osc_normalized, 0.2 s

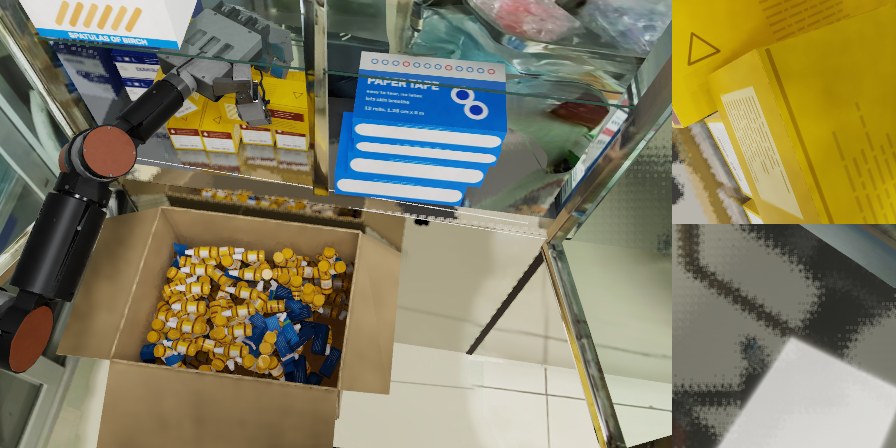R 271 -493 280, 93 -2 -37, -37 -1 -93, 141, tips -101 -34 150, -163 -199 128, -134 -218 125, -105 -236 123. L 668 154 155, 7 -3 -100, 100 6 6, 73, tips -103 55 141, -117 144 144, -89 159 142, -59 170 138. Camera 63 -25 866, 48 4 -88, 9 -100 0

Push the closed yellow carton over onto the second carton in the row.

[0.000, 0.000, 0.000, 0.000, 0.000, 0.000, -1.00, 0.000, 0.000, 0.000, 0.000, 0.000, 0.000, 0.000, 0.000, 0.000, 0.000, 0.000, 0.000, -0.008, 0.005, 0.083, -0.054, -0.058, -0.052, -0.05, 0.000, 0.000, 0.000, 0.000, 0.000, 0.000, -0.004, 0.006, 0.001, -0.003, 0.006, 0.001]
